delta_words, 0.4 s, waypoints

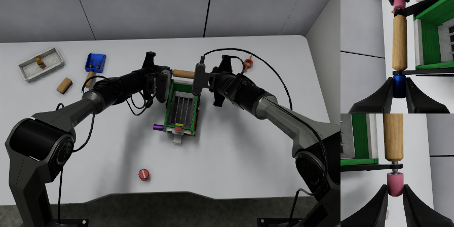R 128 734 437, -18 78 60, 15 -58 80, 19. L -21 735 461, 62 54 57, -10 78 -62, 17. Camera 853, -1 92 40, 100 1 0

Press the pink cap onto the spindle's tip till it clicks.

R left 4 down 1 tipaway 0 close 19 L right 0 close 17
